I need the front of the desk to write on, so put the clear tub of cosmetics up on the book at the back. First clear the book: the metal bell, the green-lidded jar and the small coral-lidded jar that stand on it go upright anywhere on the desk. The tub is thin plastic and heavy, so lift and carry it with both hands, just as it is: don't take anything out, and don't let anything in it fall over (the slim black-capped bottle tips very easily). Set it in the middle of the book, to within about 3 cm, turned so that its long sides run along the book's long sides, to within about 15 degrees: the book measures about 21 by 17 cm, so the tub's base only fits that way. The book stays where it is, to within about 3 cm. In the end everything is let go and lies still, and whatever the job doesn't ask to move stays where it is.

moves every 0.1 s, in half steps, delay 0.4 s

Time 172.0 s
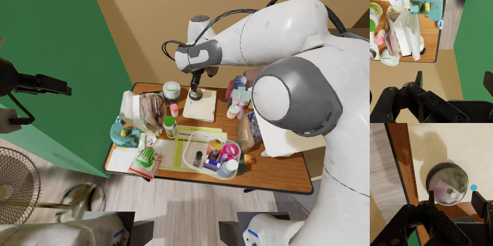C559 R515656398501600501470501405057e555545294 L412577321501587550400499504087e422538170

R498492499498496503500
R498492496
R498494496
R499496494
R500498493
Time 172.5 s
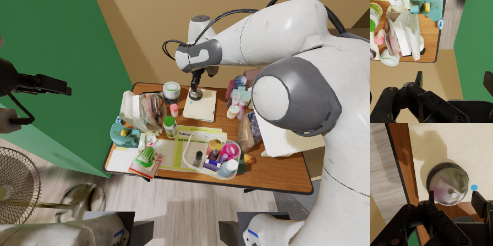C559 R515655398500600501471501404057e555545294 L412577321501587550400499504087e422538170

R502498494
R502498497
R502498497
R501496498
R501498498
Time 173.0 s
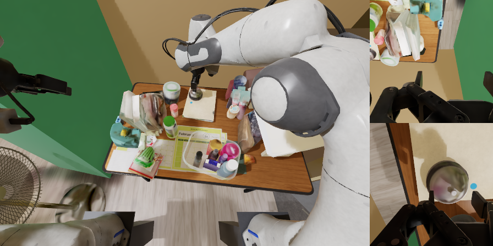C559 R514655398500600500472500404057e554545294 L412577321501587550400499504087e422538170

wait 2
R501502498
R501506498
R501514498500500500490
R503522499500500500490
R504526498500500500489
R503530499
R502526501500500500484
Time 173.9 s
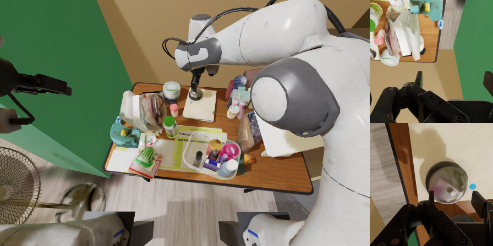C559 R515655398500600500472500404051e554545294 L412577321501587550400499504087e422538170

R500522504502500501487
R500518504502500501489
R498516506
R498516506
R498516506
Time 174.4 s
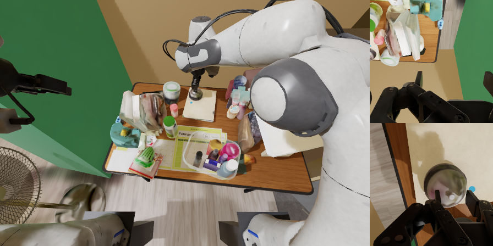C559 R515657397500600499472499404031e554545294 L412577321501587550400499504087e422538170

R498514506
R498510506
R498506506
R498504503
R499504502500500500470
R500504500500500500470
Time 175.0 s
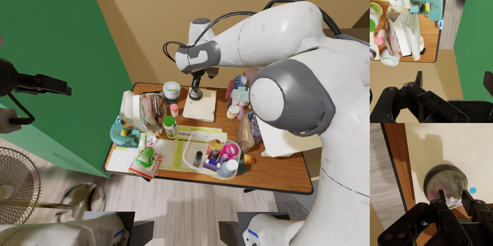C559 R515658397500600499472499404031e554546295 L412577321501587550400499504087e422538170

R501504498500500500473
R500506493498500499481
R500508493498500499490
R500508493498500499490
R500508493498500499490
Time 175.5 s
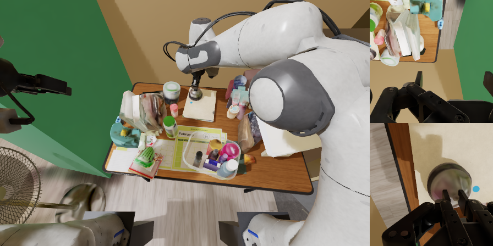C559 R515658398500600501472501404010e554546295 L412577321501587550400499504087e422538170

R500508493
R500508493
R500508493
R500508493
R503500492
R504492491
R506478487
R508464484
R509456482
R510448480
R509450482
R509456482
R509462482
R508466484
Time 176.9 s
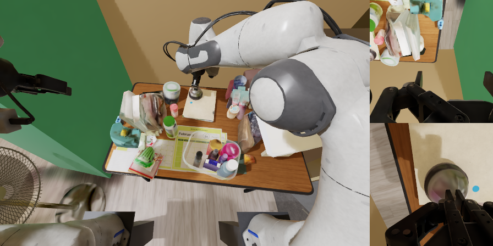C559 R515657398499600501472501404010e554545295 L412577321501587550400499504087e422538170

R508468484
R507468485
R506470487
R504478491
R502490494
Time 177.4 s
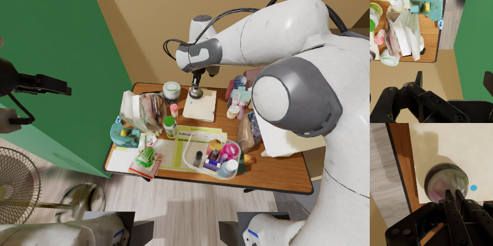C559 R515655397500600501472501404010e555543293 L412577321501587550400499504087e422538170

hold
R500506500
R499506502
R500504504
R498502506
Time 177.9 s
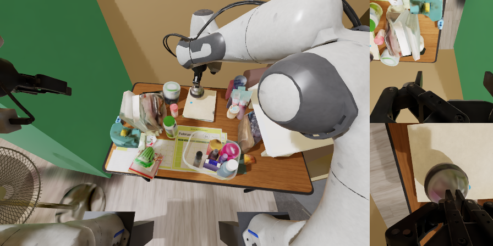C559 R516650396500600500472500404010e555541292 L412577321501587550400499504087e422538170

R498502506
R498502506
R498502506
R498502506
R498502506
R498502506
R498502506
R498502506
R498502506
R498502506
R498502506
R500502504
R508502491500504500490
R518502476500508500490
R536500452500518500490
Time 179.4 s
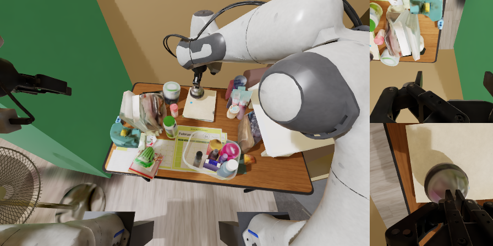C559 R516651396500600500472500404010e556541292 L412577321501587550400499504087e422538170

R549500427500526500490
R546492425498526499490
R552484412498530499490
R555482402500532500490
R554482404500532500490
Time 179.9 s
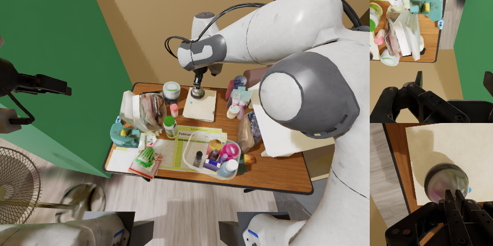C559 R519653394500600500468500405010e557540291 L412577321501587550400499504087e422538170

R560484396499534502490
R563484391499538502490
R559484397499536502490
R559486393499536502490
R560486391501538503490
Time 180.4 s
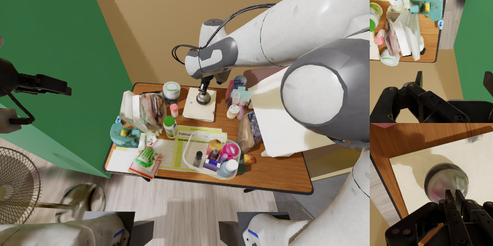C559 R527653382501600500453501412010e560531283 L412577321501587550400499504087e422538170

R553486399500536504490
R559486397500536504490
R566486397500538504490
R562486407501536503490
R568490408501536503490
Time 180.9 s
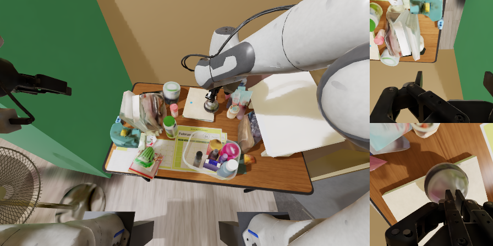C559 R536654370502600500440501420010e563524275 L412577321501587550400499504087e422538170

R572494411501538503490
R560494425500532504490
R553508432500530504490
R544518443502526504490
R536520452502522504490
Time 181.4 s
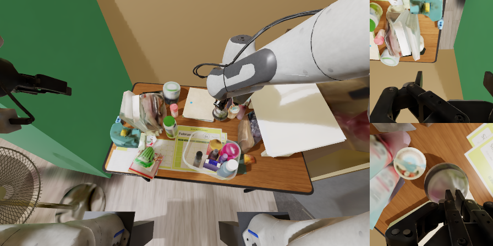C559 R548654358502600500427501432010e567519267 L412577321501587550400499504087e422538170

R528526461501518503490
R519524470501516503490
R513524475501514503490
R509526479500512504490
R506526480498512503490
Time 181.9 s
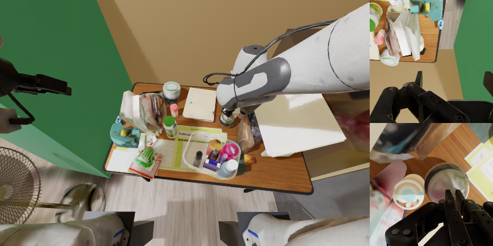C559 R554658352501600500421501438010e569517264 L412577321501587550400499504087e422538170

R507524481498512503490
R506522483499510502490
R505522484499510502490
R505520484499510502490
R505516482499510502490
